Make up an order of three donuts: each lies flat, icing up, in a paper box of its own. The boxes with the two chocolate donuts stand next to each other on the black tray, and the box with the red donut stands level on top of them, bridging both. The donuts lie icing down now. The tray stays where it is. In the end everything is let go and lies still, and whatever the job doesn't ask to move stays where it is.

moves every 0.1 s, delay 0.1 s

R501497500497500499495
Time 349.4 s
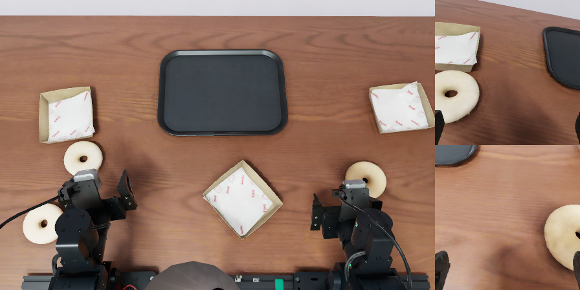C569 R567703298499558581600493506095 L439693306496537593598486510094

R501493501494500497495
R506487505490501494490
R511475511491501492490
R517475516489502490490
R521480519488501489490
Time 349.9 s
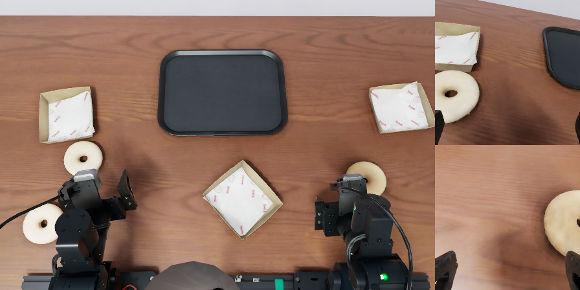C569 R568704298502572569599490508082 L439693306496537593598486510094

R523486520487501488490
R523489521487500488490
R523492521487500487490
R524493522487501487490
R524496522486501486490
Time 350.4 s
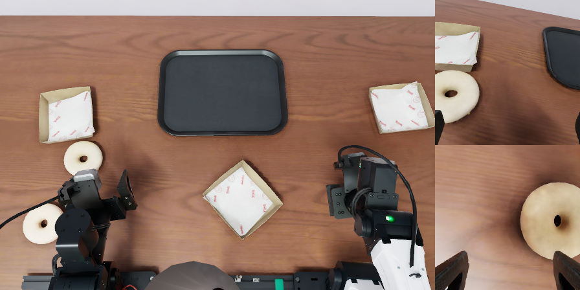C569 R575707303513589543597480513062 L439693306496537593598486510094

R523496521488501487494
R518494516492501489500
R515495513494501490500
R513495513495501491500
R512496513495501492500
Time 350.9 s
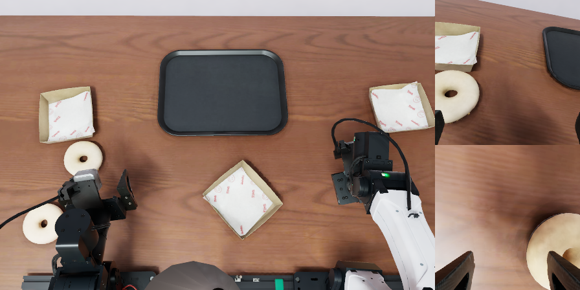C569 R581710306523593527595472516057 L439693306496537593598486510094

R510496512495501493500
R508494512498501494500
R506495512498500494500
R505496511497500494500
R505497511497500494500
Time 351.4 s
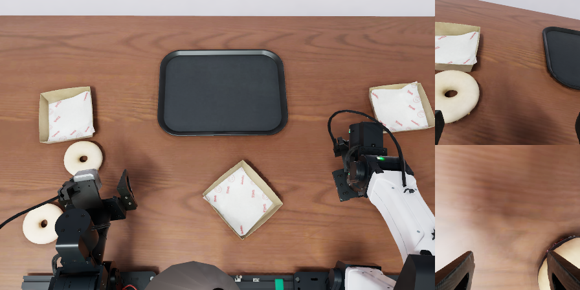C569 R583713307529594516593468519057 L439693306496537593598486510094

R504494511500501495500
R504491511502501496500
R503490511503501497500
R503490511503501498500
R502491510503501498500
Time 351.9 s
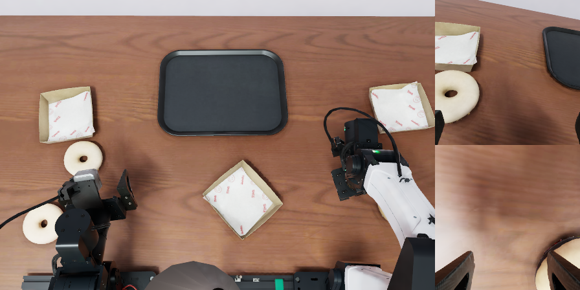C569 R584714307531594513592466520057 L439693306496537593598486510094

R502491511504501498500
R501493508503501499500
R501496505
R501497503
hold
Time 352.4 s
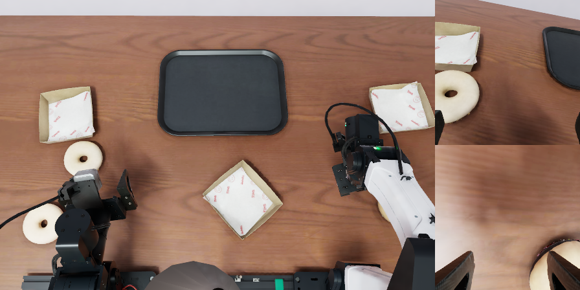C569 R584711310533593515592465519057 L439693306496537593598486510094

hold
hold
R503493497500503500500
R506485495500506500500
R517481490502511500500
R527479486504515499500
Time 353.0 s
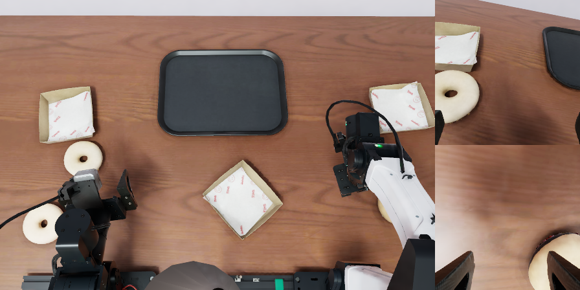C569 R585709308533594511592465516057 L439693306496537593598486510094

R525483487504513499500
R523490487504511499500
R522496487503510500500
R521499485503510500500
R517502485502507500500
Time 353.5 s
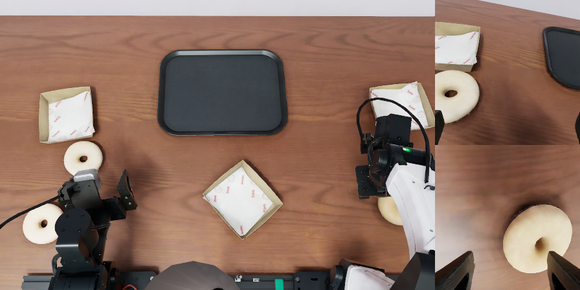C569 R596705302536593507593464497057 L439693306496537593598486510094

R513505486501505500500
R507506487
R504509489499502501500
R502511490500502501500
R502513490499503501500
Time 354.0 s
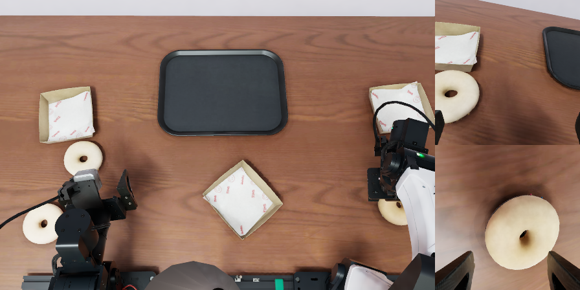C569 R600706301537593507593464490057 L439693306496537593598486510094

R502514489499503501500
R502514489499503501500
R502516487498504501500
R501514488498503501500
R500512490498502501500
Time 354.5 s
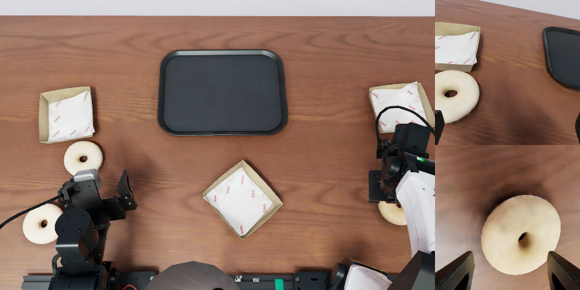C569 R601708300537592507592464488057 L439693306496537593598486510094

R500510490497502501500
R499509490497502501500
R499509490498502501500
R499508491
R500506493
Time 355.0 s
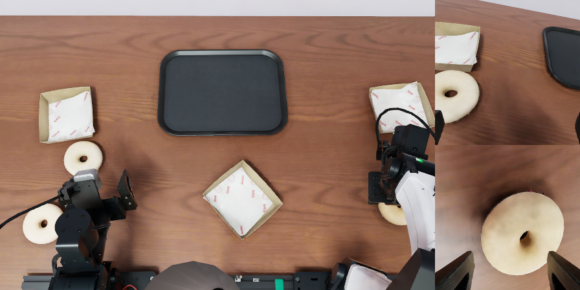C569 R601710298537593505592464487057 L439693306496537593598486510094

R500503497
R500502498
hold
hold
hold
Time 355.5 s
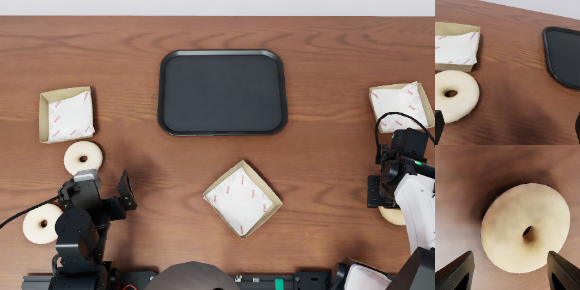C569 R601711297537593504592464487057 L439693306496537593598486510094

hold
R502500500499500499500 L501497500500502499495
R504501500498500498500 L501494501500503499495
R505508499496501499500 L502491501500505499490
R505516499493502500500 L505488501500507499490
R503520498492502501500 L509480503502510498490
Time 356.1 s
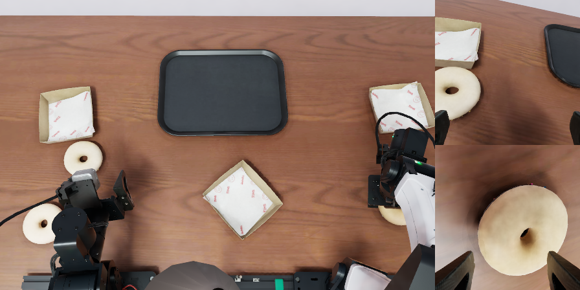C569 R602712297538593503592463486057 L438694306497539592598484510084

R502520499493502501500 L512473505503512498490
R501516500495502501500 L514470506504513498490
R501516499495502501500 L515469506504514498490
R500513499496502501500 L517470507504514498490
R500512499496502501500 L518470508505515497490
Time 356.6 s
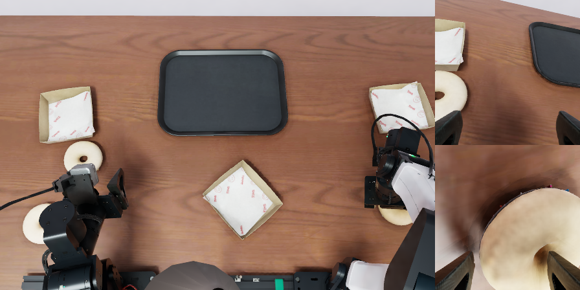C569 R602719297536593494592464487057 L441690307510541591598479499063

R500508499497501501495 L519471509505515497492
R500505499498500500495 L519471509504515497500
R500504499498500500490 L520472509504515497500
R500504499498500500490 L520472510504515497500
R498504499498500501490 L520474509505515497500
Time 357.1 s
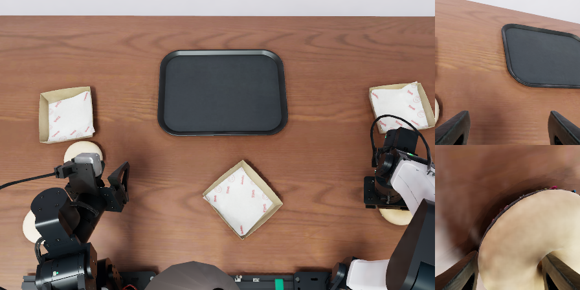C569 R603720297537593493592463486045 L447684310526540588595473484056

R497504500499500502490 L521474509505515497500
R497504500499500502495 L522474509505515497500
R497504500499500502495 L523474509504515497500
R498496501501499501495 L523475509504515496500
R498488502504499500505 L523475510505515496500
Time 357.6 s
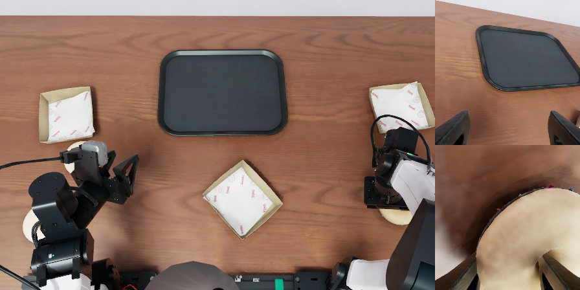C569 R603720297537593493592463486044 L453681314541538583590468470056

R498476502507497498500 L523475509505515496500
R499465503510496497500 L524476509504515496500
R491459507509495503500 L523476509504515495500
R483459510505495510500 L523476509504515495500
R487468516506496509500 L517479506504511496500
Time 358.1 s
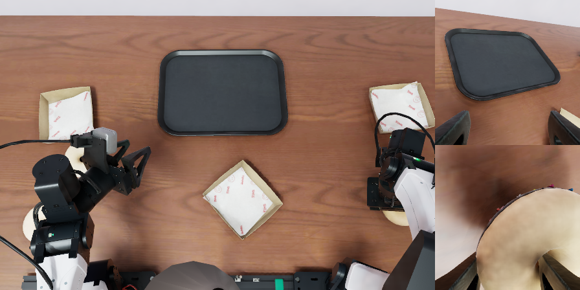C569 R601712295535594496593465486044 L460678317554535577583464458056

R482468526509496510500 L517479505504510497500
R472469523507496514500 L517479505504510497500
R468467525507497515500 L517479506504510497500
R464470528508497517500 L516479507504511496500
R460473527507498518500 L517479507504511496500
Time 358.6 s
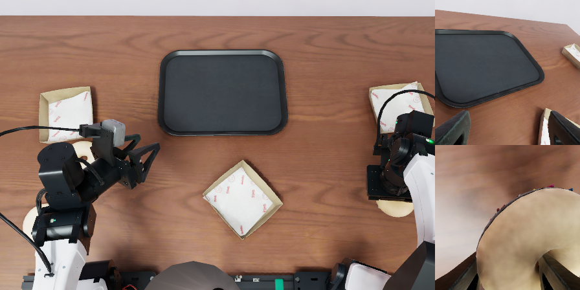C569 R592702300518598498598482489044 L465676319564533570576461449056

R460476524505498518500 L517479506504511496500
R458475524505499519500 L518480505504511496500
R456475525505499520500 L518480506504511496500
R457476524505499519500 L517479506504511496500
R456476523505498520500 L517479506504511496500
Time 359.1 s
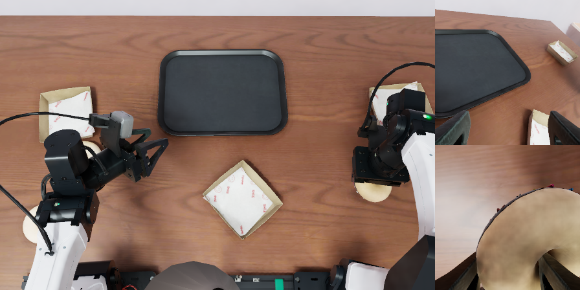C569 R577695307495600499599505491044 L470675322572531562569457442056

R454475522505498521500 L518480506504511496500
R455475521504498520500 L518480505504510496500
R453475521504498521500 L518481505504510495500
R452475521504498521500 L518481505504511495500
R454475519504499521500 L517482505503511496500
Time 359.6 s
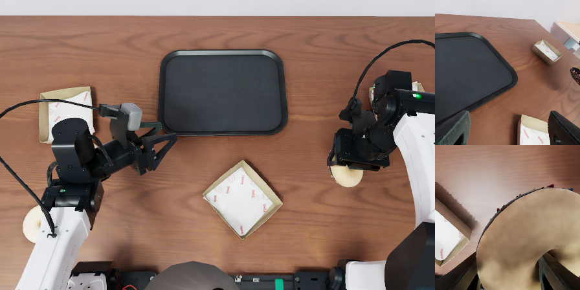C569 R564690313475597500597525493044 L475673323578528556562455436056

R453474518503499521500 L517482505503511496500
R452472518503498522500 L518481505504511496500
R452473517503498522500 L518482505504511496500
R452472517502498522500 L518483504503511495500
R451471517502498523500 L518484504503511495500
